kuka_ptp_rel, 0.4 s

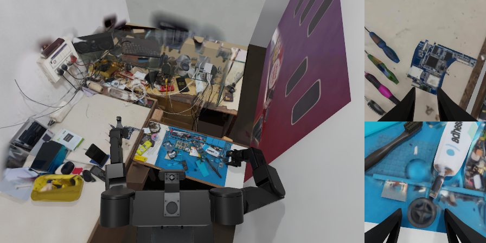R joints -21 48 32 -64 13 69 -19, 342 -357 14, 9 61 -79, 99 -16 0, 54. L joints 22 -16 5 72 14 -5 -68, 526 348 76, 47 3 -88, 7 -100 1, 28. Camera -86 -17 1314, 49 -3 -87, -2 -100 2

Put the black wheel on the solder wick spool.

R: PTP_REL {A1 -0.26, A2 0.03, A3 0.12, A4 0.11, A5 0.14, A6 0.15, A7 -0.09}
R: GRIP(20.5)
L: GRIP(28.2)
